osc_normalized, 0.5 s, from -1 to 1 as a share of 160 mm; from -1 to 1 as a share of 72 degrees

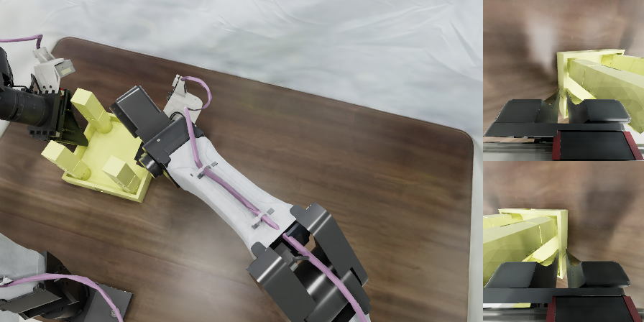R 287 228 31, 34 39 -85, 1 -91 -41, 14. L 289 392 29, 34 -40 -85, 1 -90 43, 14. Camera 83 -15 683, 36 10 -93, 27 -96 0

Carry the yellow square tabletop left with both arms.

[-0.028, -0.006, 0.093, 0.005, 0.002, 0.007, 0.36, -0.024, 0.062, 0.096, 0.000, 0.006, 0.001, 0.36]
